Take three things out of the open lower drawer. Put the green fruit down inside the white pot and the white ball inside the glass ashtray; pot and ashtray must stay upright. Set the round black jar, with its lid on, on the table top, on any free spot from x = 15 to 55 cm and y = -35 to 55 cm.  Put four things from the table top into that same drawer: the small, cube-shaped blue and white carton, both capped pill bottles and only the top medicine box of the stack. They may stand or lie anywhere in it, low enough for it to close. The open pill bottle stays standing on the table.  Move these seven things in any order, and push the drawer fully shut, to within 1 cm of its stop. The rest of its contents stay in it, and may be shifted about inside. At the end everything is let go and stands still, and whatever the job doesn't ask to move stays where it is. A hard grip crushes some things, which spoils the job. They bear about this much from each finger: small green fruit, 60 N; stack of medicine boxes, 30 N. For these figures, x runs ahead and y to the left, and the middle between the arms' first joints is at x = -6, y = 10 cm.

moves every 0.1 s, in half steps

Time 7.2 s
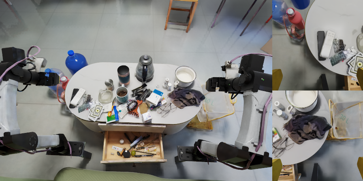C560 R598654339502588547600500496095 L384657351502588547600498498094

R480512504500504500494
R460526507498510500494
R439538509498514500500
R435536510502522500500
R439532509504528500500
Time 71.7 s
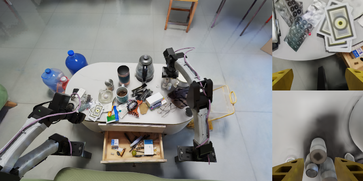C560 R552713392502598519600500491038 L413704323519591536589499455066

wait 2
R500508498
R498514498
R498522498
R498528496
R499528494
R499526494
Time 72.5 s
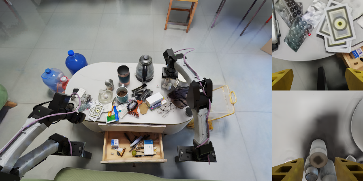C560 R552715393502598519600500491038 L413704324519591537589499455066

R498526496
R500524496
R500524496
R500528496
R499526494
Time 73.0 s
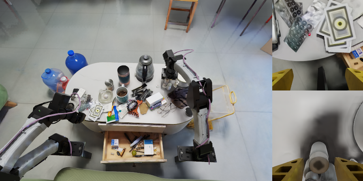C560 R552718393502598520600500491038 L413704324519591537589499455066

R499522492
R499516494
R499514494
R499514492
R499514492
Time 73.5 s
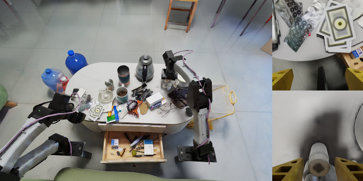C560 R552719393502598519600500491038 L413704324519591537589499455066

R499512492
R500504496
hold
hold
hold
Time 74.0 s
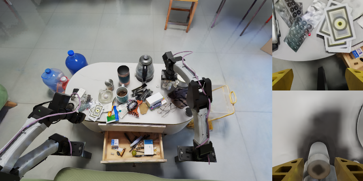C560 R552720392502598519600500491038 L413704324519591537589499455066

hold
R500498500500500500495
R500496500500500500495
R500496500500500500490
R500498500500500500490
R500498500500500500490
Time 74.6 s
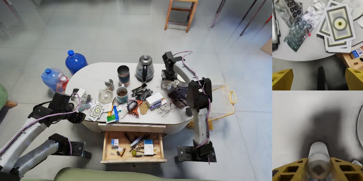C560 R552720392502598519600500491025 L413704324519591537589499455066

R500496500500500500490
R500498500500500500490
R500498500500500500495
R500496502500500500495
R500488504500500500495
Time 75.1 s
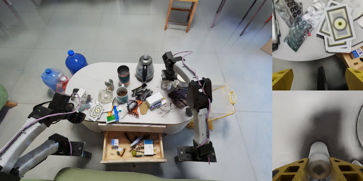C560 R552720392502598518600500491024 L413704324519591537589499455066

R501480506502500500505
R499472508
R501472508
R501454508
R503440506
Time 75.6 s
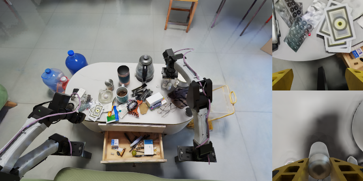C560 R551714393502598520600500491024 L413704324519591537589499455066

R500414500
R501400490496496498500
R490428459492486497500
R480464425488478495500
R469500400486468495500
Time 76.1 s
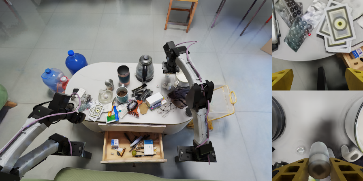C560 R549701390501598518600499495024 L413704324519591537589499455066

R462490403494462499500
R457470421506462503500
R455460438515462507500
R455468440515462507500
R456478435510460505500
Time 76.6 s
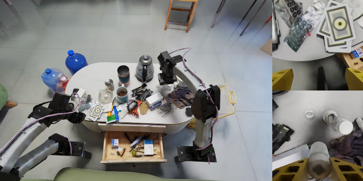C560 R542701370499599514598499517024 L413704324519591537589499455066

R456482433510460505500
R456482433508462505500
R456482431509462507500
R454482432509462507500
R454484430508462505500
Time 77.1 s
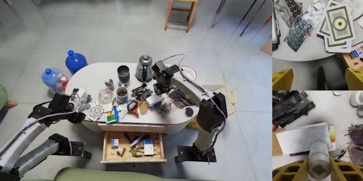C560 R533700355495599514592499539024 L413704324519591537589499455066

R454486430508462505500
R454490430506462505500
R454492432506462505500
R452494432504462506500
R452496432504462506500
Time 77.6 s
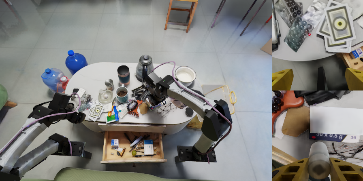C560 R524701339492599513580499560024 L413704324519591537589499455066

R450498430505462508500
R450500432505462508500
R448500432505464508500
R446502434505464508500
R444504434504464506500
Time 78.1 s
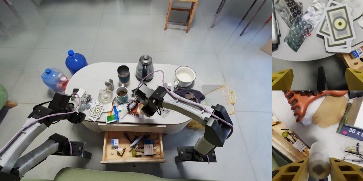C560 R514704325488599511564499577024 L413704324519591537589499455066

R444506436503464506500
R444508436503464506500
R445514438503464506500
R444520436500464504500
R444526436500464502500
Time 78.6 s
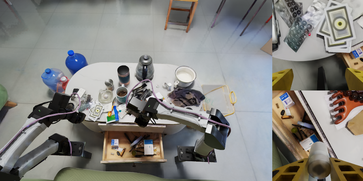C560 R503705311484598509545499589024 L413704324519591537589499455066

R443534439500466502500
R441536441500466502500
R439542447500468504500
R438546451500470504500
R438554459500472504500
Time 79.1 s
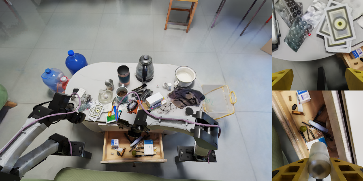C560 R493714299485599505527499596024 L413704324519591537589499455066

R437558463501476506500
R438562473501480508500
R438564479501482508500
R443570489501486510500
R445574495501488510500
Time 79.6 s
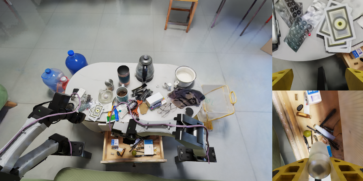C560 R485728293485599503517499599024 L413704324519591537589499455066

R448576498501492510500
R452580500501494508500
R456582500499494508500
R456582502501496508500
R452578502501496510500
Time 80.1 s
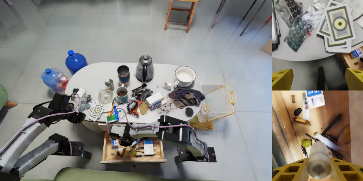C560 R481746293486599503516500599024 L413704324519591537589499455066

R448578502501496510500
R448578502501496510500
R452578504501496510500
R458580508501496510500
R463582509501496508500
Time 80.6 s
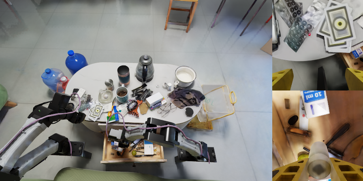C560 R475763294485599503515500599024 L413704324519591537589499455066

R467582511501496508500
R471576511501498508500
R475556510501498508500
R477544512501498508500
R477536512501498508500
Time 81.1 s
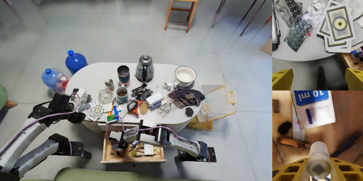C560 R473776294484599503515500599024 L413704324519591537589499455066

R481536512501496508500
R487532511501496506500
R491530509
R491524507
R489522509
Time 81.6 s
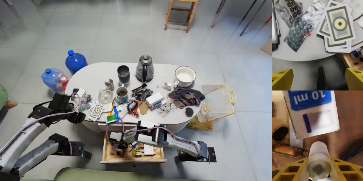C560 R472781294483598503515499599024 L413704324519591537589499455066

R491522507
R493524507
R495524506
R495518506
R495514506
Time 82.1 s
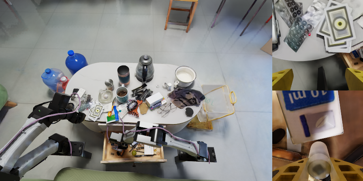C560 R472784294483598503515499599024 L413704324519591537589499455066

R493508507
R493506507
R495508506
R495508506
R497506506
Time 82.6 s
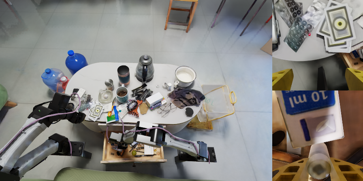C560 R471785295482598503514499599024 L413704324519591537589499455066

R499504506
hold
hold
hold
hold
hold
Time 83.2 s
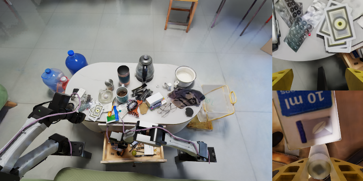C560 R471785295481598503513500599024 L413704324519591537589499455066

R502500498500500498529
R502500500500502498529
R502500500500502498518
R504502498
R506502497
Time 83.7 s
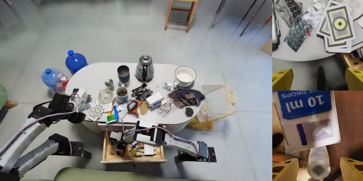C560 R470785296481598503513500599052 L413704324519591537589499455066

R506502497
R504492500
R502482500
R502474500
R500466500
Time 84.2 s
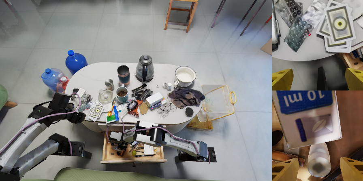C560 R471785295483598502513500599052 L413704324519591537589499455066

R497456494500506502500
R497444490498512502500
R498430480498526504500
R497420468498538504500
R505426459496546502500
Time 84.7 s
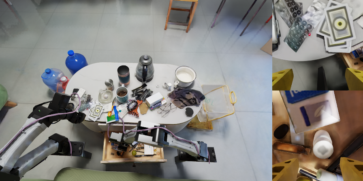C560 R474780292485599502525502597052 L413704324519591537589499455066

R511438459496552500500
R522456470496558498500
R528468478498560496500
R531474481498562496500
R527472482498562498500
